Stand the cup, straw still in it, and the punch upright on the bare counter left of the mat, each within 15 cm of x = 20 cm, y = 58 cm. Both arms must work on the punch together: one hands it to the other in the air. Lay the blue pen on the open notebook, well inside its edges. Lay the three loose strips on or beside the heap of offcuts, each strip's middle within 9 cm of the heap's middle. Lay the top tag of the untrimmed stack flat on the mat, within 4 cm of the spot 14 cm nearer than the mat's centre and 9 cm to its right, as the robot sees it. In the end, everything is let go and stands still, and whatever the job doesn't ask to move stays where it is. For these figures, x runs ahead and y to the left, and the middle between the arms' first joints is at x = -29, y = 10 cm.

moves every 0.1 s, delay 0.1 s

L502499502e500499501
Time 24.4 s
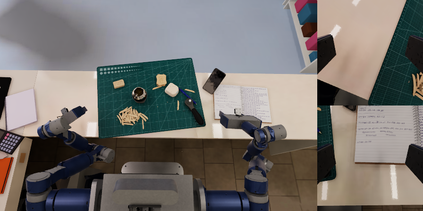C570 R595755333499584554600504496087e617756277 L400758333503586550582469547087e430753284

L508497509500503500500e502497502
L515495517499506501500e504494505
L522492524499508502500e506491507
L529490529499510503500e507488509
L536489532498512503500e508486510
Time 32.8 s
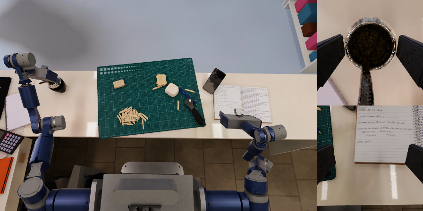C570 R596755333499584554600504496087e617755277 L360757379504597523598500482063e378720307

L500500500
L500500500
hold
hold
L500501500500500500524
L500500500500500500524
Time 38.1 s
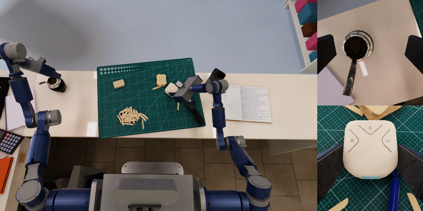C570 R526776376454582534560500580061e583748293 L368737379510596524595498468086e378709310

R501483500
R500465500
R484465492501494500490
R468472481500489500490
R463473478500487500490
R464474479500487500490
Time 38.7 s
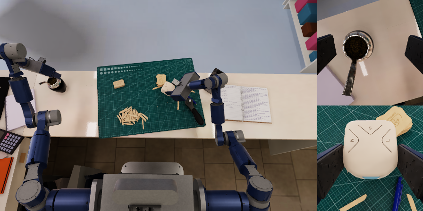C570 R518762371451583529551500586061e580741298 L368737379510596524595498468086e378709310

R463474479500488500490
R463474478500488500490
R464474478500487501490
R464474479500487501490
R480485488500493500490
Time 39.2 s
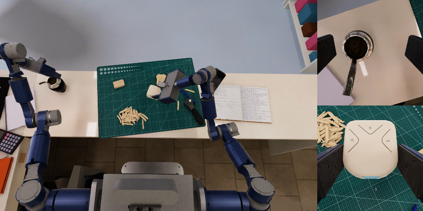C570 R498748360446582516529501596061e570732302 L368737379510596524595498468086e378709310

R495495497
hold
hold
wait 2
L509502502500504499500e503501501
L534506507501514498500e512502503
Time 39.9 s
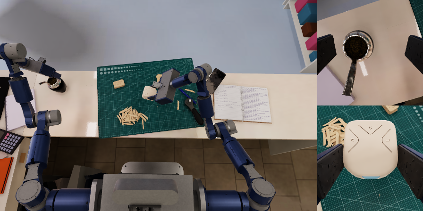C570 R494745358445582514525500597061e567728303 L368737379511597524595497468086e379709310

L566511512501525497500e523504506
L595514512502535495500e533504508
L617514505503543493500e541505507
L630512494504547491500e545504506
L635508481505548489500e548504503
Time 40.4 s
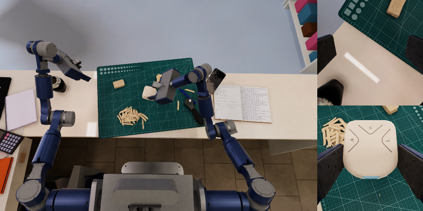C570 R494745358445582514525500597061e567728303 L414743382531594515558493419086e394711313

L631503469505546487500e548503500
L618499462505541487500e544502498
L597496460505534488500e537501496
L572494465504525491500e528500496
L542496478502515495500e517499497
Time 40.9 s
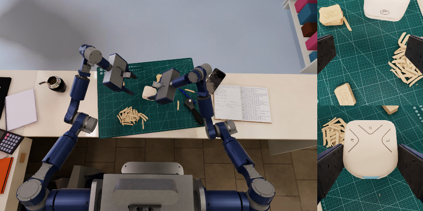C570 R494745358445582514525500597061e567728303 L476744364554584490484498401086e416712313

L515498491500505498500e507499499
L502500498
hold
hold
hold
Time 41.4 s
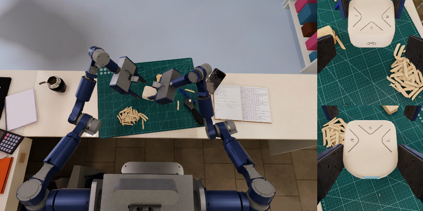C570 R494745358445582514525500597061e567728303 L483743360555582486475500403086e420712312

hold
L506503499e502502499
L517508496e507505497
L519509494e508507497
L510505496e504504498
L502501499
hold
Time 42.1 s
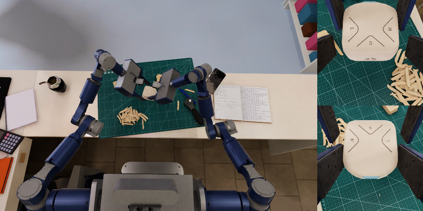C570 R494745358445582514525500597061e567728303 L488746359555582486475500403086e422714311

hold
hold
L500500500500500500460
L500500500500500500460
L500500501500500500482
L500500500500500500487
